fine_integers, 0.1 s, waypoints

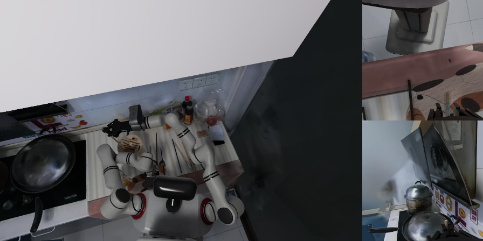R 297 351 457, -17 97 -20, 99 16 -4, 5. L 200 152 53, 3 1 -100, -18 98 0, 26. Camera -86 -19 1251, 51 2 -86, 8 -100 2
29667,35051,45687,-12425,-14109,-9625,460,20029,15177,5265,-2818,30986,43,2628

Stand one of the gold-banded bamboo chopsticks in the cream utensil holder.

29334,35065,45248,-12444,-14087,-9573,0,20018,15327,4986,-2848,30995,30,2557
